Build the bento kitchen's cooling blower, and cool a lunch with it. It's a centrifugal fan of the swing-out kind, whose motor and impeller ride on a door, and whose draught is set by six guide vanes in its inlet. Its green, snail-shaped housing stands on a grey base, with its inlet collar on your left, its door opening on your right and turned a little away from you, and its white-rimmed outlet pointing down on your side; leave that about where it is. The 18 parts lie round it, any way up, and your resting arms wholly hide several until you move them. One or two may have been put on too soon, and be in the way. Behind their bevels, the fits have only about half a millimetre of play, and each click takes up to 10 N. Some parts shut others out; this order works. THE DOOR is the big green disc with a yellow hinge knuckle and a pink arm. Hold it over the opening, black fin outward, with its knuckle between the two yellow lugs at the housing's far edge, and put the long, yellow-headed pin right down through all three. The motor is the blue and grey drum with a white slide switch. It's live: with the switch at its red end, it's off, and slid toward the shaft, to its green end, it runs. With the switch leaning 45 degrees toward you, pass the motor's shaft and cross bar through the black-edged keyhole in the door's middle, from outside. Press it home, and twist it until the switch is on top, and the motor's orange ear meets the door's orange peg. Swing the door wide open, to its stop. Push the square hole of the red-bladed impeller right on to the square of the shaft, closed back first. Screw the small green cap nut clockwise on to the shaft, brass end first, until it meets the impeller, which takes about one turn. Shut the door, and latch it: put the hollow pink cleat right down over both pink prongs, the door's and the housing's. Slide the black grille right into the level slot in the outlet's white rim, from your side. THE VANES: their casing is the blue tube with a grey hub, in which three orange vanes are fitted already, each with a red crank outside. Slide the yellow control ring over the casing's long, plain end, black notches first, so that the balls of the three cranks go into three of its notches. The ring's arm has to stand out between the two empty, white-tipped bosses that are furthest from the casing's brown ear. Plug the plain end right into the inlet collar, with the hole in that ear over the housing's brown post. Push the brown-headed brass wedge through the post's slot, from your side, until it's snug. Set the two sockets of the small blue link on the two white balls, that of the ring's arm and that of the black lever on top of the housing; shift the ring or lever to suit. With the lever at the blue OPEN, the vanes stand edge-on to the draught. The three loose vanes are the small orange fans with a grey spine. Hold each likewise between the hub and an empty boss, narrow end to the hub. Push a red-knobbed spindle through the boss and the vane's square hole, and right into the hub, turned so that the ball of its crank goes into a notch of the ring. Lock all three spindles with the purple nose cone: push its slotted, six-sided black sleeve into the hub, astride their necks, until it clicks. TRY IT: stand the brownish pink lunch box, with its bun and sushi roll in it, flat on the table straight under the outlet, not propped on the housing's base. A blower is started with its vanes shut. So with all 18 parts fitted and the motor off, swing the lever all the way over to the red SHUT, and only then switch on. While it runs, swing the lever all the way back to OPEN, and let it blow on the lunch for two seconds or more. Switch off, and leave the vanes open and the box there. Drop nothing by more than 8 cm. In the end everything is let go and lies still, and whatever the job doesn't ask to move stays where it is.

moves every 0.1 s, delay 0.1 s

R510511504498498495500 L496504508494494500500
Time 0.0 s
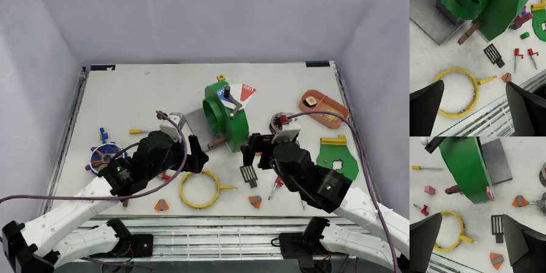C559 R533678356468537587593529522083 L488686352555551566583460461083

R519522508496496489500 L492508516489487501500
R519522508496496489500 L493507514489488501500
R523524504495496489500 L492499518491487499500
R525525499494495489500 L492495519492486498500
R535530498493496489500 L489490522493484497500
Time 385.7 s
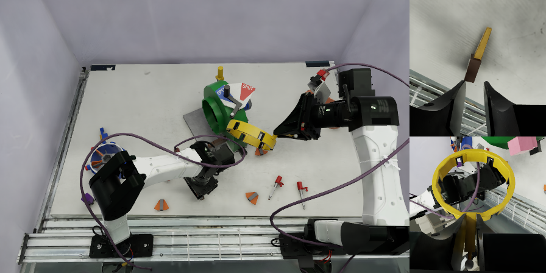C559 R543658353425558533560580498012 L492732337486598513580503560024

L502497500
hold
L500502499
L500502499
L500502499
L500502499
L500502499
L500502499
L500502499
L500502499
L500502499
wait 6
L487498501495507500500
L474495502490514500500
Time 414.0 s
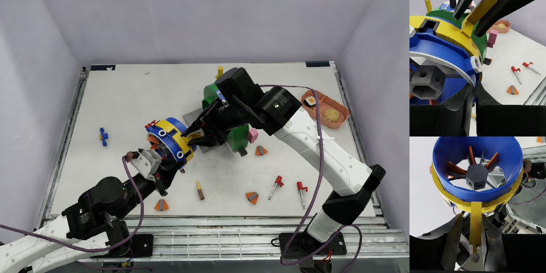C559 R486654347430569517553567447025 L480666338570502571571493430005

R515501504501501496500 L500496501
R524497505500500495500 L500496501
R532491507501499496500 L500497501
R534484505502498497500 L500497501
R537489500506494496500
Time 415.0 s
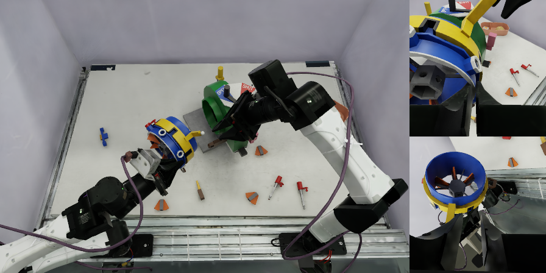C559 R507656350439575526562566458025 L481665338571500571570493429005

R507533493517492487500
R505533494515494487500
R504532495517495487505 L505492506499502495496
R501532498520496487505 L511484512498504491496
R500530499517497489500 L512482512498505490496
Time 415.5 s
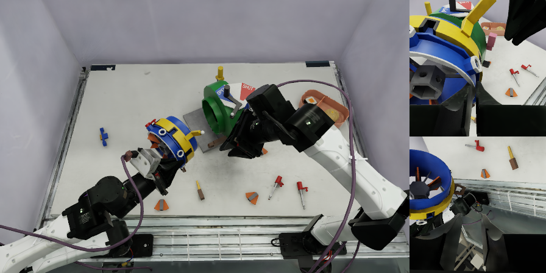C559 R511669345448579533575560474027 L481665339570500571571491430005

R498529500517497489500 L508475516499505489496
R496527504518498490500 L503468518500505487496
R495529504518499490500 L498463522501503486496
R491531501518498489500 L496467529501502487496
R489530502519498490500 L500475529500505488496
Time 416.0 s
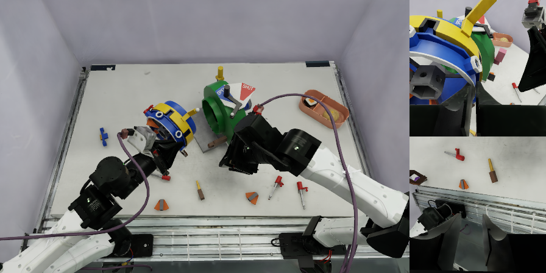C559 R511682341457579543585552488029 L480660351566497575573481434005

R488528503519499490500 L502482529499507489496
R487528501519498490500 L504494529497509490496
R486526502520498490500 L507500525496512490496
R485528501519498490500 L508503523497514490496
R484532499519497489505 L508512518496515491496
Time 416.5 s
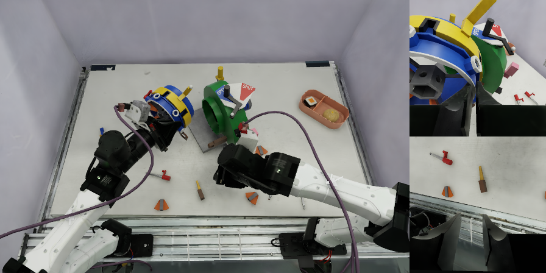C559 R507694337463575554590543503029 L478663368566499575571469437005

R483534498518497488505 L509518512496517491496
R484532497518496488500 L509522506496517491496
R483532496518495487500 L510533499495518492496
R483535494519494487500 L510540494493519492496
R486531495517495488500 L509534489495518493496
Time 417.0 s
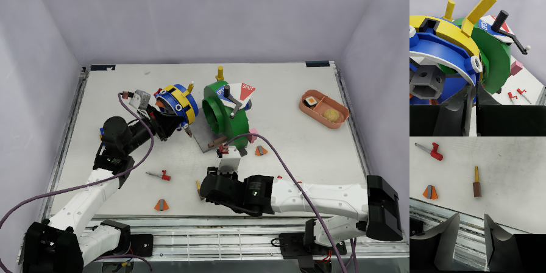C559 R500707333467570564594528518033 L479673377575499566559456432005

R487534495517494487500 L509530484497518493496
R487533496516494487500 L509525479499517493496
R488533496515493488500 L508522477500516494496
R493533500512495488500 L511518482500513495496
R497528505509496490500 L513512487501509497496
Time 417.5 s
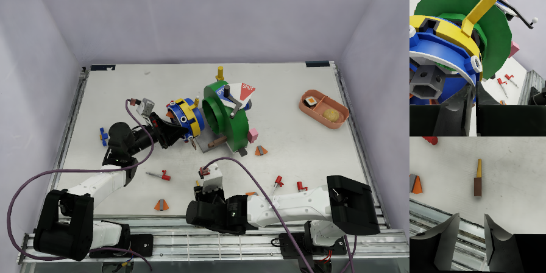C559 R495721328469565570594511531033 L482686375586498552543447427005

R498522509508498492500 L514507491501506497496
R500520509507499493500 L513506491501504498496
R502517509506500494500 L513506491500504499496
R504512508505501495500 L512507492498503500496
R505508507505501496500 L511507494497502500496
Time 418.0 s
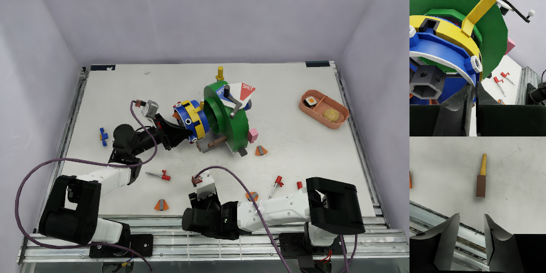C559 R493728329469564571593504536033 L485688375588494546537448423005

R505505506504502496500 L511507496497501500496
R506506506504502496500 L512506498497501500496
R507506506504502495500 L512505500
R507506506504502495500 L510502500
R506505505503502496500 L507498500
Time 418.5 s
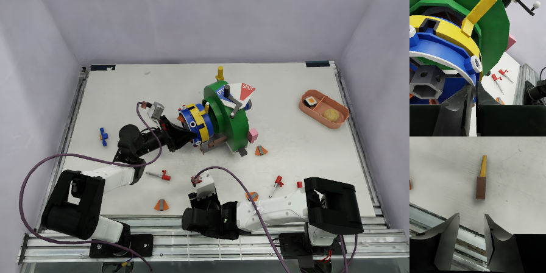C559 R493728329470563572593503536033 L488691374589496544536446424005

R505503503502501497500 L505495500
R503501502 L504493500
R503500501 L504494499
R502501500 L504494499
R502501499 L503495499
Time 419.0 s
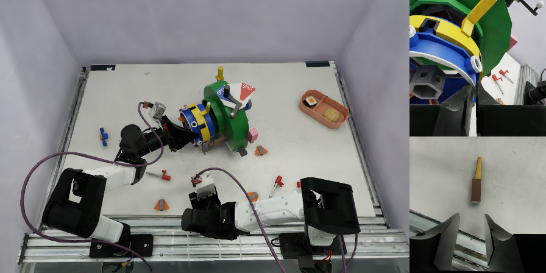C559 R493729330472562574594500535033 L489692374589496545536446424005

R502501499 L502496499
R502501499 L500497499
L500498499
L500498499
L500498499
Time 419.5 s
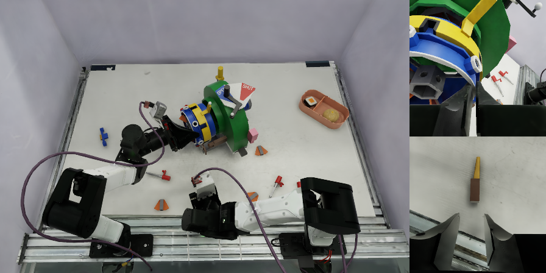C559 R494729330473562574594499535033 L490691374589496545536446424005

L500498499
hold
hold
hold
hold
